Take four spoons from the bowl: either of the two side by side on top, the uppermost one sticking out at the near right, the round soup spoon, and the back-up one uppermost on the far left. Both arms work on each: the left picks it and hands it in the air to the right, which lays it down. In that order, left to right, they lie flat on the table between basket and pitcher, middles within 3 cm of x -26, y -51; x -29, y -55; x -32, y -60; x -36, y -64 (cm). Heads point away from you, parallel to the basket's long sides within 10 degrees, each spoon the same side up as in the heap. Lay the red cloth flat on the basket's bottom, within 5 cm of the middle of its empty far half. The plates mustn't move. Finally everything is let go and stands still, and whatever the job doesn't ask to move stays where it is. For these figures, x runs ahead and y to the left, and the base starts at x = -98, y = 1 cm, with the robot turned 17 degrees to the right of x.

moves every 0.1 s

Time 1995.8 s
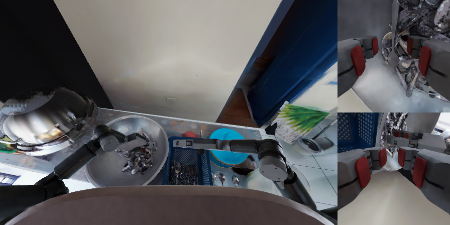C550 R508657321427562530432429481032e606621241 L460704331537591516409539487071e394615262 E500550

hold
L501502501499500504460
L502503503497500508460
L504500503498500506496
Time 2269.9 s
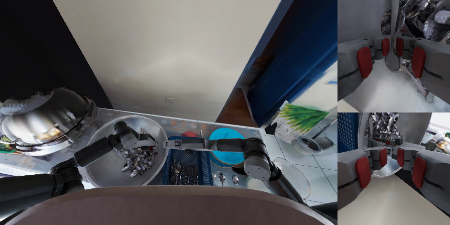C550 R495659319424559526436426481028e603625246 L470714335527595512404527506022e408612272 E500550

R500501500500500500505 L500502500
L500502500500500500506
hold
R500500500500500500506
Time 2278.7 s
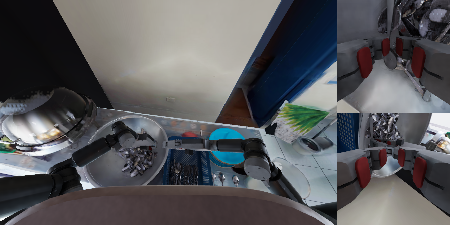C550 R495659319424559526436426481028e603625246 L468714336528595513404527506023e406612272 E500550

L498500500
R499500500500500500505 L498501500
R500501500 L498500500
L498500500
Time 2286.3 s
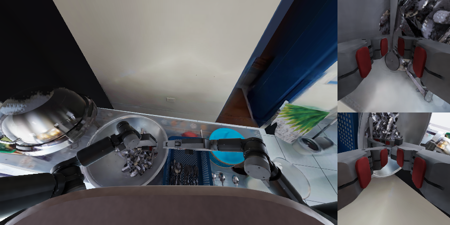C550 R495659319424559526436426481025e603625246 L470715335524596513403523506028e410611273 E500550

R500500500500500500506 L503500500
L502500499
L501500500500500500505
R500500500500500500507
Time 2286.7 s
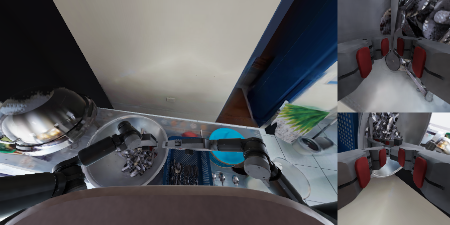C550 R495659319424559526436426481032e603625246 L470715335522597513403522506022e411611274 E500550

R500500500
hold
R500501500500500500505
hold
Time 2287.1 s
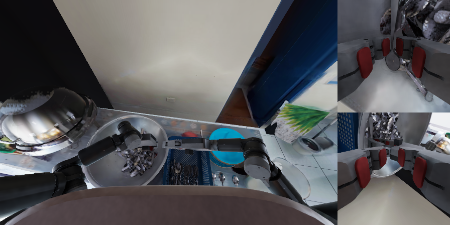C550 R495659319424559526436426481029e603625246 L470715335522597513403522506021e411611274 E500550

hold
L500500500500500500505
hold
hold
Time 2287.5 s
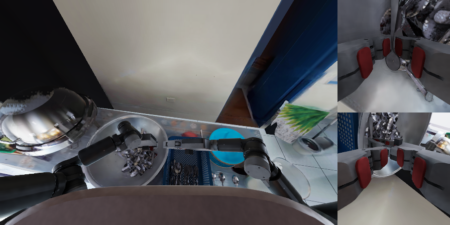C550 R495659319424559526436426481027e603625246 L470715335522597513403522506021e411611274 E500550

hold
R499500500500500500505
hold
hold
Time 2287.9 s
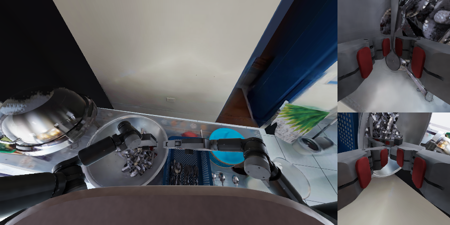C550 R495659319424559526436426481029e603625246 L470715335522597513403522506023e411611274 E500550

R500500500500500500505
hold
hold
R500501500500500500505
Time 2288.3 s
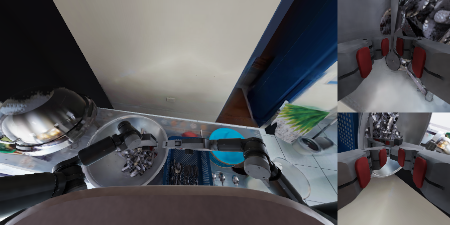C550 R495659319424559526436426481032e603625246 L470715335522597513403522506024e411611274 E500550

hold
hold
hold
hold
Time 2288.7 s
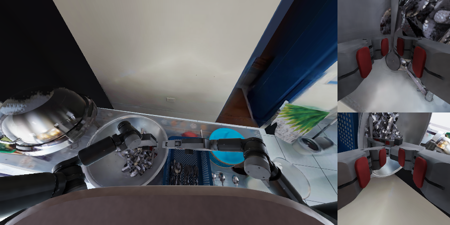C550 R495659319424559526436426481030e603625246 L470715335522597513403522506023e412611274 E500550

L501501499
L501502499
R500500500500500500505 L501501499500500500505
L500501500
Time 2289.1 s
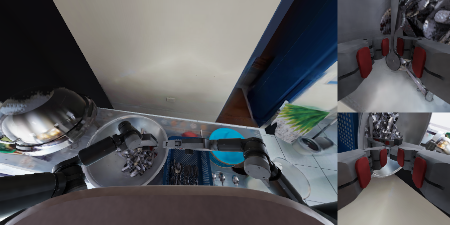C550 R495659319424559526436426481029e603625246 L470715335522597513403522506024e412610274 E500550

hold
R500500500500500500506 L500501500
hold
L500502500
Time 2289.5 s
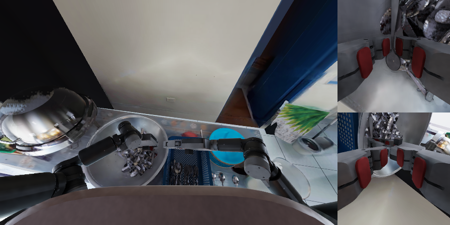C550 R495659319424559526436426481026e603625246 L470715335522597513403522506021e412610274 E500550

R500501500500500500505
hold
L500501500
R500500500500500500506
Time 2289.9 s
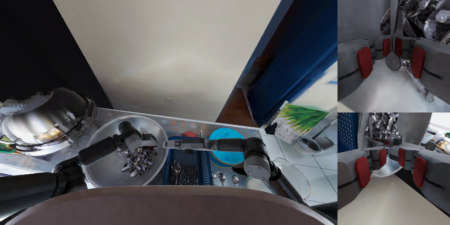C550 R495659319424559526436426481032e603625246 L470715335522597513403522506022e412610274 E500550

L500502500500500500505
hold
R500500500500500500506
L500501500
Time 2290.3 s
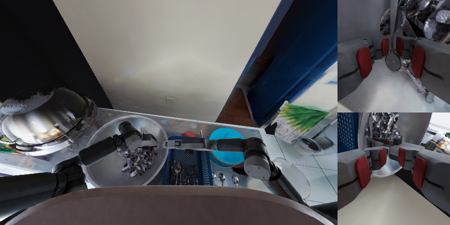C550 R495659319424559526436426481028e603625246 L470716335522597513403522506024e412610274 E500550

L500502500
R500501500500500500505
hold
L500502500
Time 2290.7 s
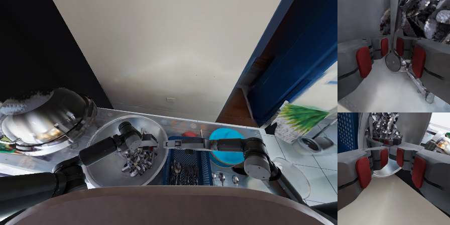C550 R495659319424559526436426481028e603625246 L471716335522597513403522506024e412610274 E500550

L500502500
hold
hold
hold
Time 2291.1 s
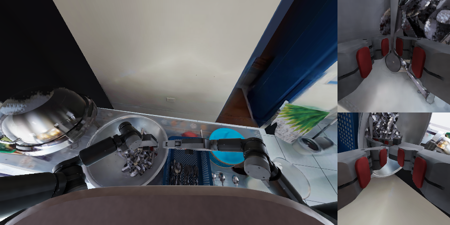C550 R495659319424559526436426481031e603625246 L471716335522597513403522506023e412610274 E500550

hold
hold
hold
R500500500500500500506
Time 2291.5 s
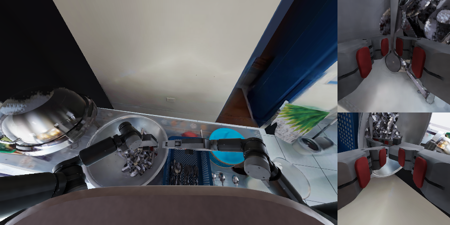C550 R495659319424559526436426481032e603625246 L471716335522597513403522506023e412610274 E500550

hold
hold
R500500500500500500507
hold
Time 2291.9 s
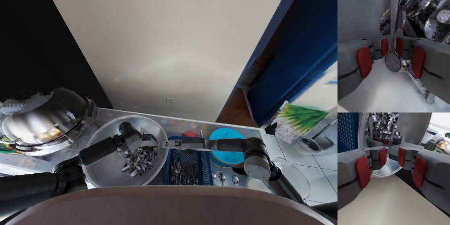C550 R495659319424559526436426481028e603625246 L471716335522597513403522506023e412610274 E500550

hold
R500500500500500500505
hold
hold
